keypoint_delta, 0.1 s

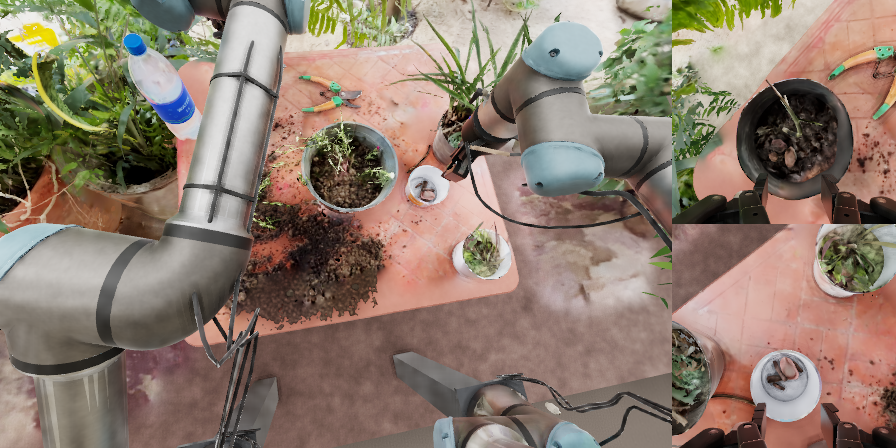R 294 591 287, 0 100 -1, -48 -1 -88, 48. L -176 576 550, -1 99 15, 76 10 -64, 48. Camera 773, 8 96 25, 100 -8 0

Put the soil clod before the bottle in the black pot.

R500500500502500504498500496 L504450481503501499496500505
